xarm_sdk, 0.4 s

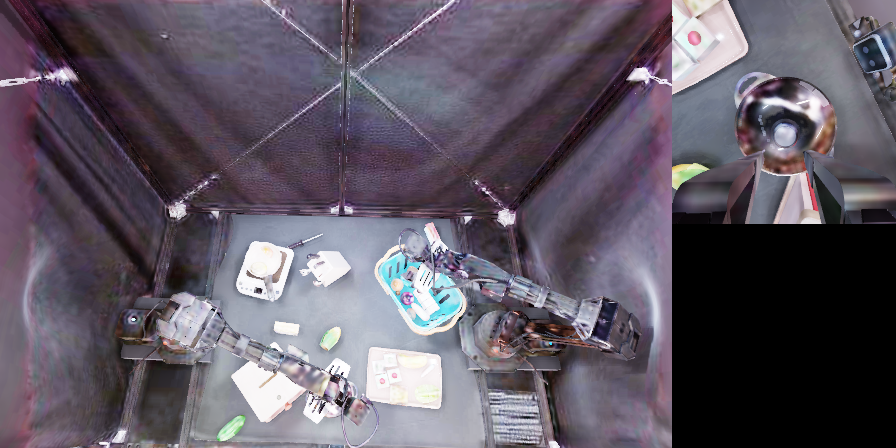R 157 -189 202, 29 49 -82, -87 49 -1, 45. L -173 24 128, -4 -10 -99, -86 51 -1, 30. Camera -232 11 1256, 44 1 -90, 3 -100 0
right.set_servo_cartesian([156.7, -189.4, 201.6, -179.5, 34.7, -119.4])
right.set_gripper_position(610)
left.set_servo_cartesian([-172.5, 23.7, 127.8, -179.2, -6.3, -121.0])
left.set_gripper_position(407)

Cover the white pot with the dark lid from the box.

right.set_gripper_position(622)
left.set_servo_cartesian([-213.0, 44.5, 123.8, -164.1, -4.1, -121.2])
left.set_gripper_position(0)
